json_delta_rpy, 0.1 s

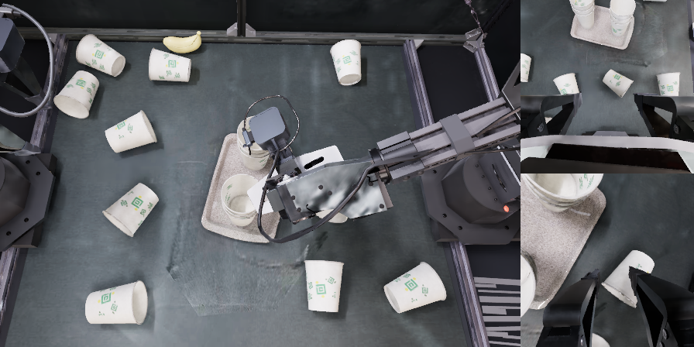R 5 -102 126, 51 -17 -84, 33 -87 38, 29. L 14 272 279, 0 -48 -88, -100 -2 1, 63. Camera -244 0 711, 40 -5 -92, -2 -100 5

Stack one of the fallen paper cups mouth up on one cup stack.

{"right": {"position": {"x": -11.6, "y": -7.0, "z": -5.8}, "rotation": {"roll": -2.1, "pitch": -2.3, "yaw": -2.3}, "grip": 0.46}}
